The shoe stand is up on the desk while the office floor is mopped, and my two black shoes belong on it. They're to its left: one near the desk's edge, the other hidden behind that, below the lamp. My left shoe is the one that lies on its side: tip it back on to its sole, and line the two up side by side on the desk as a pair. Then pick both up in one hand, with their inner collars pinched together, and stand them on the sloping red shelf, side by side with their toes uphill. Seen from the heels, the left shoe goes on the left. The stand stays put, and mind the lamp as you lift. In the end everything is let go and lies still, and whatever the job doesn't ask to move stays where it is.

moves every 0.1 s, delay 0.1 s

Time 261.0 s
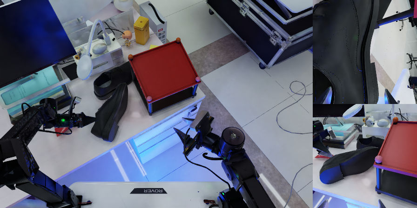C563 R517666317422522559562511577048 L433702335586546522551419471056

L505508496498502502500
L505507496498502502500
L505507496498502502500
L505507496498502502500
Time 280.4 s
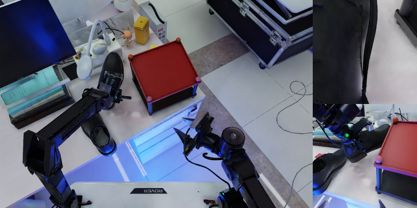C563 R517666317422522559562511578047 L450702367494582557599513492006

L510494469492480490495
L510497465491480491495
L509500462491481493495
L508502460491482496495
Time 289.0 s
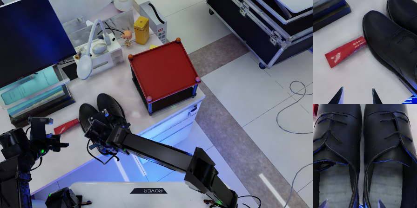C563 R448699320470583546583500555047 L403684312504576565600499495029

R503500501 L501498502
L500498502
L500499502
hold
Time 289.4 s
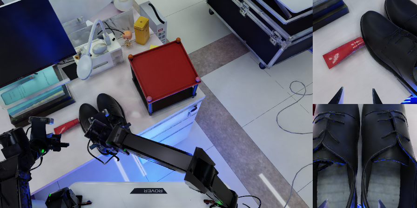C563 R448700320471583547584499555047 L403684312505576565600499494029

hold
hold
hold
R497510508499505499500
R494521517498509499500
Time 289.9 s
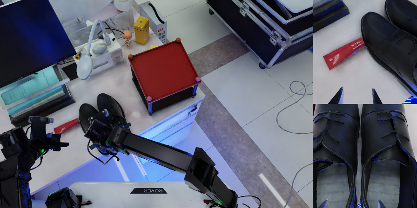C563 R448700321471583547584499554047 L403684312505576565600499494029

R494528519498507499500
R495528517499503500500
R492518512
R491512509
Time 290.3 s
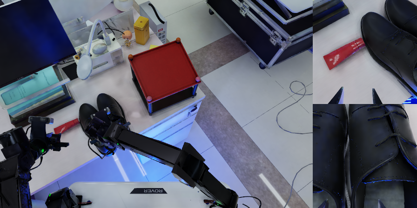C563 R447710327476585547588498547047 L403684312505576565600499494029

R494506504500499501460
R495501501500499501460
R497499501500499501467
R502502502501501499484
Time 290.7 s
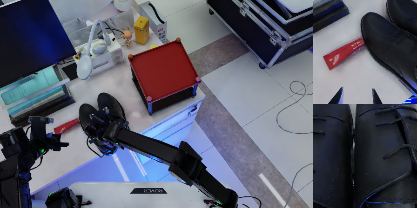C563 R444711328474585547587500548016 L403684312505576565600499494029

R502502502501501499485
R502501502501500499486
R502501502
R504493502
R508485502
R514469500
R520453498501500497490
R513458501503500499490
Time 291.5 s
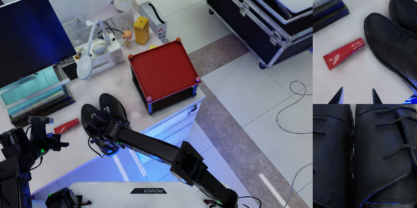C563 R448710327477587544588498548015 L403684312505576565600499494029

R500466505505500504490
R491473508507500507490
R489473508507500507490
R489473508507500507490
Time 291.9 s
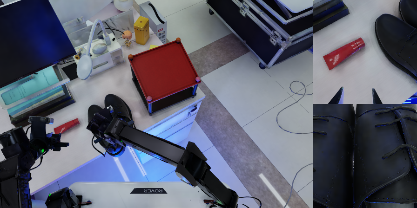C563 R453707326482589542587495548014 L403684312505576565600499494029

R490473508507500507490
R491476508506501507490
R492481507505501506490
R495490504503501503490
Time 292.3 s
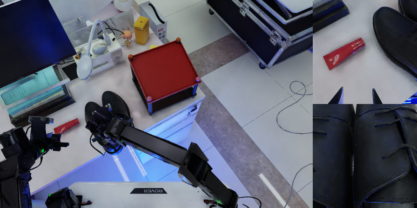C563 R451702327478586546587496549014 L403684312505576565600499494029

R499498501
hold
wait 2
R509487493499499497490
R518473486498498493490
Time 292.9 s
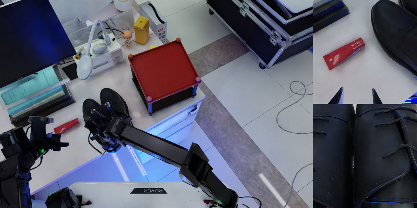C563 R451700327478585547588496548014 L403684312505576565600499494029

R528456480497497491490
R532448479498496490490
R537448482498495491490
R540454484497494490490
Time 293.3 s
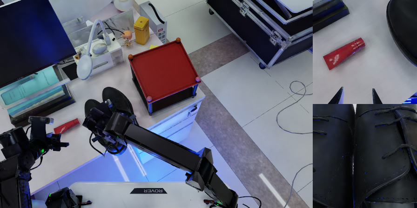C563 R458683321482588545585491552014 L403684312505576565600499494029

R536455493498494496490
R530455501499494502490
R525456517503496509490
R523458528505499513490
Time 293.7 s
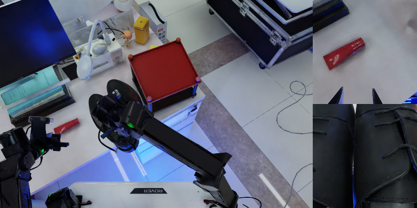C563 R470663321480587544582490557014 L403684312505576565600499494029

R519472533505501512490
R514484533504501510490
R510491529503500509490
R503495518501498507490
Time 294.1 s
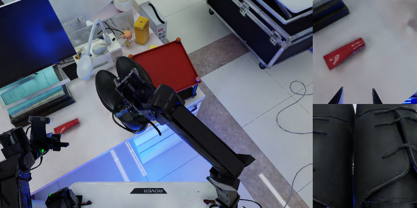C563 R481652334472581552585496552014 L403684312505576565600499494029

R503493521502499508490
R505493527503499509490
R508492534504500509490
R506492529504500507490
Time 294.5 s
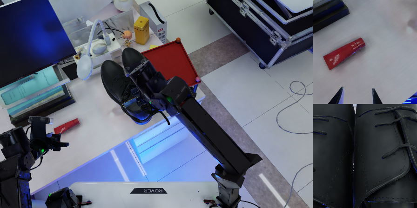C563 R487650344469577555587499549014 L403684312505576565600499494029

R505494527504500507490
R504496528504499508490
R507497534504499509490
R505495528504500508490
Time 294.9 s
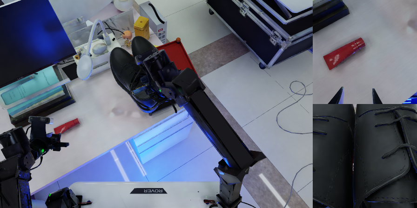C563 R493649353469575559589501546014 L403684312505576565600499494029

R505498528504500507490
R504503530504499507490
R508506534503499508490
R504504528503499507490
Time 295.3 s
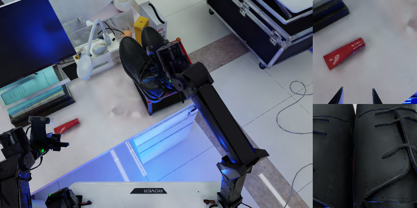C563 R500650362470571563591503541014 L403684312505576565600499494029

R504505527504498506490
R501507525504497507490
R500508525503496507490
R499505522503497507490
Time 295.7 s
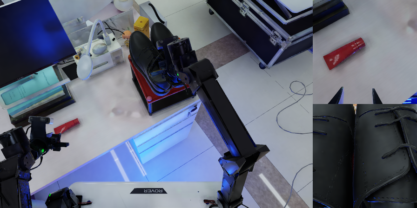C563 R507654371471570565593504537014 L403684312505576565600499494029

R497503519503496507490
R494502516503496507490
R491502514503495506490
R490502512503495506490
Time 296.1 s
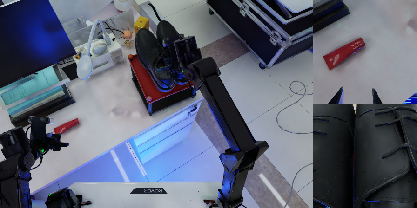C563 R511657376473569567594504534014 L403684312505576565600499494029

R490501511503495506490
R491500511503495506490
R492499512503495506490
R491500512503495506490
